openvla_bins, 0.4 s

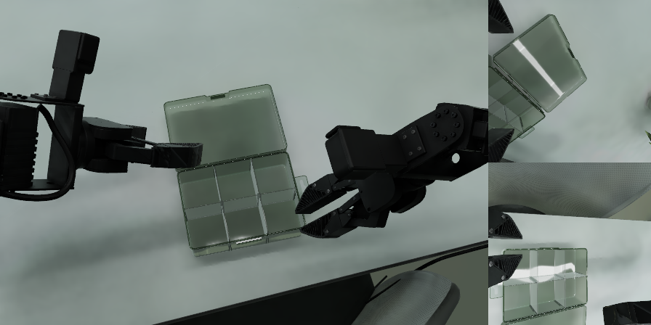R 82 65 775, -57 42 71, -21 -90 37, 21. L -83 -24 818, 67 -2 75, 73 22 -65, 108. Camera 845, 0 -38 -93

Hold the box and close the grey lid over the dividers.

128 128 128 128 128 128 46 123 113 135 107 132 72 255
